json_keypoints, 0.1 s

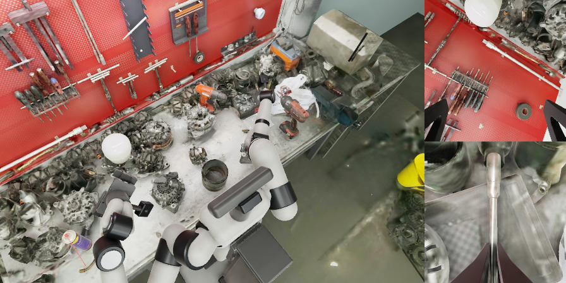R 476 -625 68, 56 -29 -77, -46 -89 0, 7. L 279 253 454, 79 -1 -62, -32 85 -42, 89. Camera -135 204 1232, 40 -32 -86, -60 -80 2
{"right": {"points": [408.2, -589.2, 160.6, 482.0, -612.7, 68.0, 469.7, -636.3, 68.0]}, "left": {"points": [185.2, 254.0, 528.0, 261.9, 299.4, 430.8, 297.1, 206.6, 476.8]}}

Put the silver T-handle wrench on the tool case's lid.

{"right": {"points": [407.0, -589.0, 158.4, 478.6, -616.2, 65.6, 469.3, -633.9, 65.7]}}
